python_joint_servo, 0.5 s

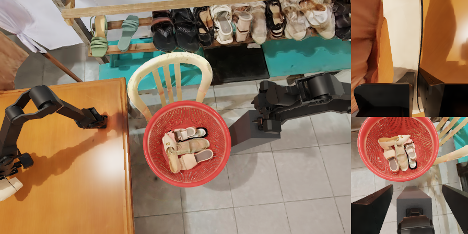R joints 5 41 62 -87 3 6, -3 -276 203, 1 41 -91, 100 -3 0, 71. L joints -141 93 55 -10 6 88, -254 739 91, -33 58 -74, 50 -56 -66, 1. Camera -229 16 921, 27 2 -96, 1 -100 -1
right.servo_j([0.094, 0.712, 1.082, -1.520, 0.047, 0.107])
right.gripper.move(0.071)
left.servo_j([-2.461, 1.624, 0.963, -0.183, 0.113, 1.537])
left.gripper.move(0.001)

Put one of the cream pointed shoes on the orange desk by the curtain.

right.servo_j([0.074, 0.728, 1.083, -1.519, 0.041, 0.090])
left.servo_j([-2.816, 1.665, 0.905, -0.026, 0.131, 1.863])
left.gripper.move(0.000)
